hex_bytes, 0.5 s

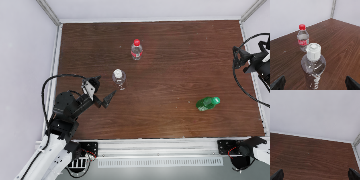R 400 468 276, -17 34 92, 98 -3 19, 93. L -126 604 175, 67 27 69, 72 -2 -69, 93. Camera 786, -1 97 25, 100 1 0

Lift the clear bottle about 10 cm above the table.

8008008008008008000005687909CF6988E084C000
